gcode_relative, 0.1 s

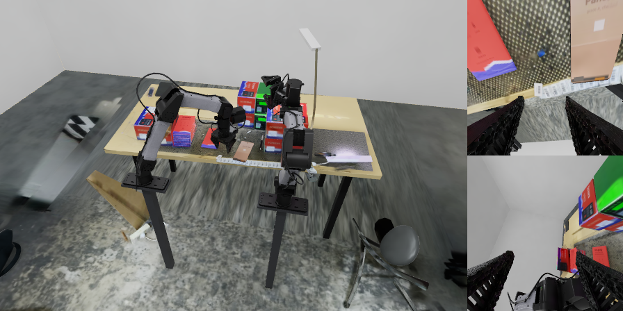R 343 -168 354, 71 71 0, 13 -13 -98, 94. L 242 5 56, 2 5 -100, -32 -95 -6, 63. Camera -817 -261 976, 73 15 -66, 20 -98 0

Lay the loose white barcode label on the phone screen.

T1 G91 G1 X0.0 Y0.0 Z0.0 A0.0 B0.0 C0.0 S93.9
T2 G91 G1 X-0.7 Y3.0 Z-0.3 A0.0 B0.1 C-0.4 S56.2
